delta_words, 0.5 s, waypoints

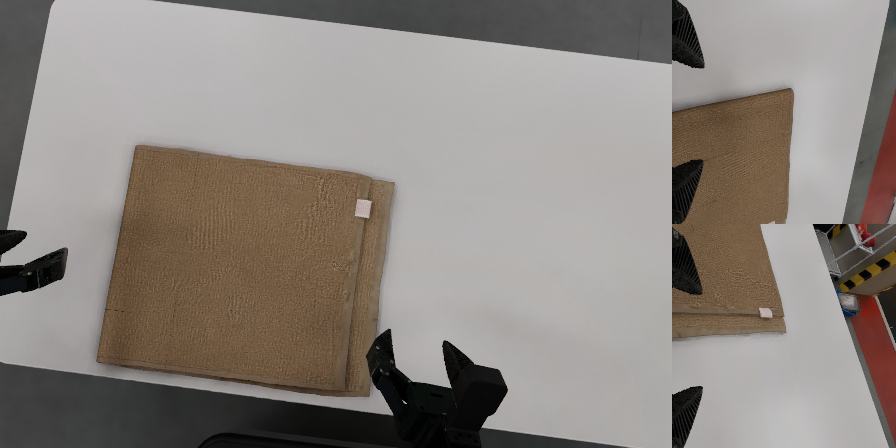R 104 1174 75, -9 66 75, 93 32 -18, 80. L -390 1171 199, 52 72 46, 85 -40 -34, 79. Camera 1312, 0 98 19, 100 0 0

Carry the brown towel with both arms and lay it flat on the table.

done
